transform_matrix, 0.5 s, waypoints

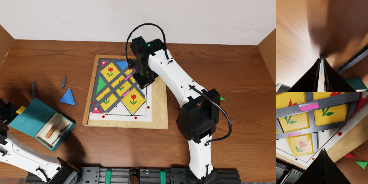R 385 -38 133, 5 3 -100, 62 -79 1, 0. L 237 577 21, -3 -3 -100, 74 -67 0, 8. Camera 48 -1 751, 43 -1 -90, 1 -100 2
right matrix: 0.786 0.616 0.046 0.385 0.615 -0.788 0.029 -0.038 0.055 0.006 -0.998 0.133; gripper: 0.000
left matrix: 0.668 0.744 -0.030 0.237 0.743 -0.668 -0.032 0.577 -0.044 -0.001 -0.999 0.021; gripper: 0.008

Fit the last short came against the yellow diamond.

right matrix: 0.506 0.843 0.183 0.359 0.843 -0.528 0.102 -0.018 0.182 0.103 -0.978 0.161; gripper: 0.015
left matrix: 0.670 0.736 0.103 0.257 0.727 -0.678 0.109 0.595 0.150 0.001 -0.989 0.093; gripper: 0.000
